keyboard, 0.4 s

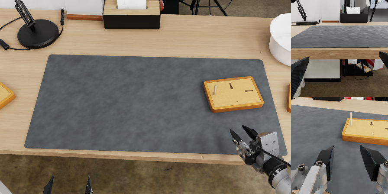R 263 765 469, -33 32 89, 94 2 34, 41. L -203 816 354, 4 1 100, 100 -7 -4, 101. Camera 841, 0 79 61, 100 0 0

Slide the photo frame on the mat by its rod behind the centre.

R> a2 r8 w42 k5 q5 l4 x1
